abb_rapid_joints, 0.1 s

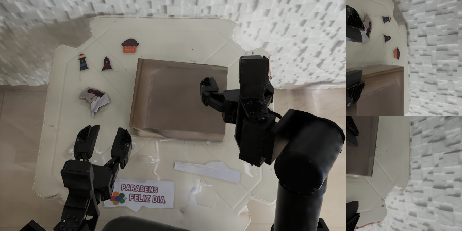R joints -9 -1 3 -135 -51 86 -49, 489 -130 114, 78 6 -63, 5 -100 -2, 80. L joints 37 26 -12 -154 21 36 27, 357 153 112, 91 -10 -40, -11 -99 -1, 45. Camera 153 -4 843, 31 1 -95, 0 -100 -1
T_ROB_R: MoveAbsJ [-9.4,-1.0,3.3,-134.9,-51.3,86.3,-49.5], vmax, fine, tool0;
T_ROB_R: g_MoveTo 80.3;
T_ROB_L: MoveAbsJ [37.4,26.4,-12.1,-154.0,21.1,36.4,27.3], vmax, fine, tool0;
T_ROB_L: g_MoveTo 44.5;

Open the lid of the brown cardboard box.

T_ROB_R: MoveAbsJ [-19.7,-0.5,5.3,-119.4,-70.8,84.4,-71.1], vmax, fine, tool0;
T_ROB_R: g_MoveTo 76.8;
T_ROB_L: MoveAbsJ [37.9,27.0,-18.3,-150.3,16.0,29.3,28.9], vmax, fine, tool0;
T_ROB_L: g_MoveTo 31.0;
